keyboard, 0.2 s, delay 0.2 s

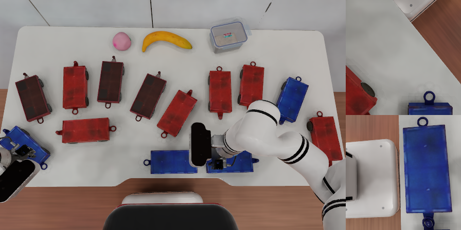R 140 747 69, -8 99 -9, 0 9 100, 34. L -396 734 57, -7 100 6, -64 0 -77, 35. Camera 858, 3 97 26, 100 -3 0

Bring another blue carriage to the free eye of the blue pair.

R> a61 r4 s4 i2 q1 L> d6 f30 s6
